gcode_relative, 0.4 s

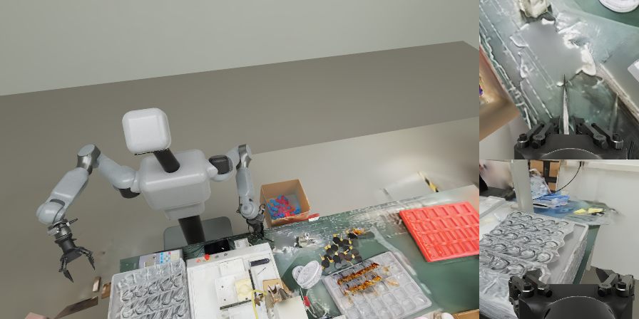R 300 -449 360, 75 31 -58, 39 -92 1, 89. L 167 420 16, 21 31 -93, 83 -56 0, 22. Camera 775 141 1547, -63 14 -77, 22 98 0

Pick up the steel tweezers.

T2 G91 G1 X0.7 Y0.0 Z-5.3 A0.0 B0.0 C0.0 S21.3
